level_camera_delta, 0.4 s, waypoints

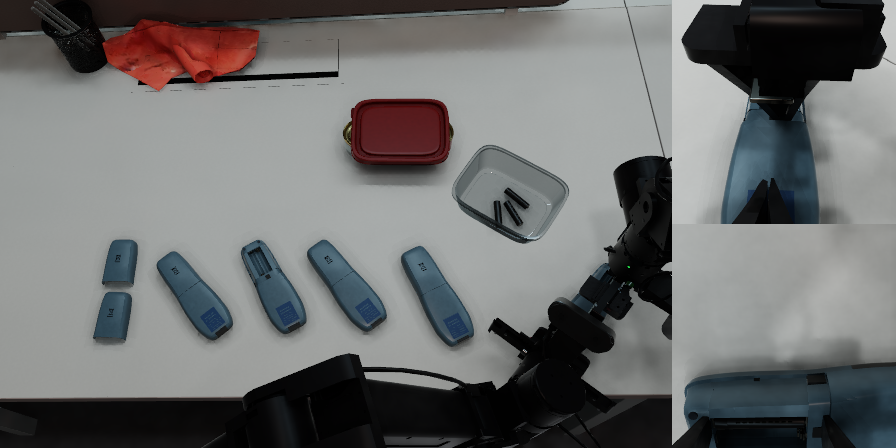R 313 851 306, 0 100 0, -66 0 -75, 53. L 255 855 246, 60 41 69, 76 0 -65, 0. Camera 882, -7 90 44, 100 8 0

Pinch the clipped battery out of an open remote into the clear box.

R501506501500500500485 L500506500499501501500
